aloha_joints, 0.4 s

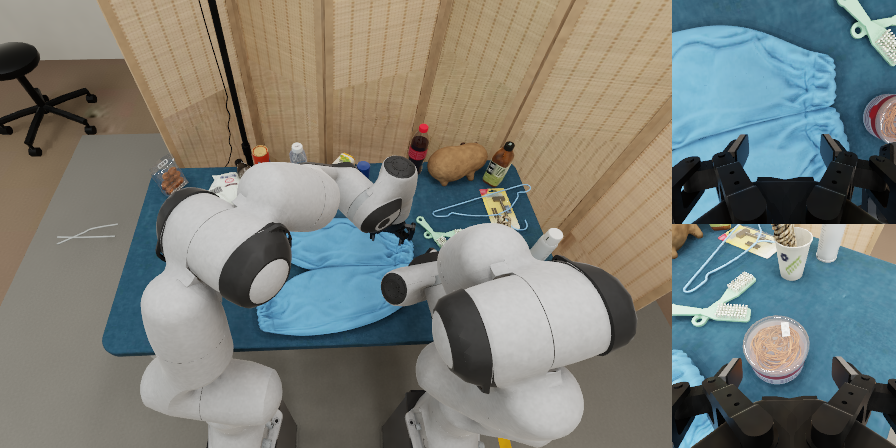R joints -27 -14 38 -169 -93 149 105, 349 -283 111, 44 -56 -70, -79 -62 0, 85. L joints -7 13 -34 -125 13 140 -83, 440 -121 172, 8 -4 -100, -21 -98 2, 67. Camera -154 27 1102, 57 0 -82, 1 -100 1
[-0.122, 0.234, -0.588, -2.179, 0.236, 2.444, -1.450, 0.79, -0.474, -0.246, 0.666, -2.957, -1.615, 2.599, 1.828, 1.00]

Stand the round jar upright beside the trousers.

[-0.339, 0.494, -0.460, -1.888, 0.371, 2.365, -1.856, 0.78, -0.473, 0.091, 0.739, -2.927, -1.982, 2.237, 2.151, 1.00]
